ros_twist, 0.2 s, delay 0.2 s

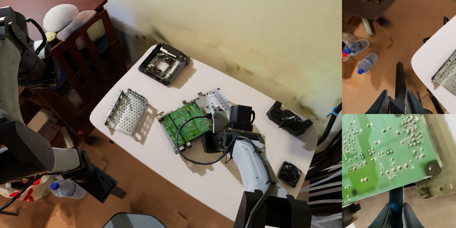R 310 -34 48, 9 49 -87, 66 -68 -32, 13. L 155 431 211, 13 14 -98, 74 -68 0, 18. Camera 34 -71 789, 36 23 -90, 54 -84 0

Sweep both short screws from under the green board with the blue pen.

right_twist: {linear: {x: 0.044, y: -0.031, z: -0.002}, angular: {x: -0.24, y: -0.30, z: 0.08}}
right_gripper: {position: 0.000}
left_twist: {linear: {x: 0.000, y: 0.000, z: 0.000}, angular: {x: 0.00, y: 0.00, z: 0.00}}
left_gripper: {position: 0.018}
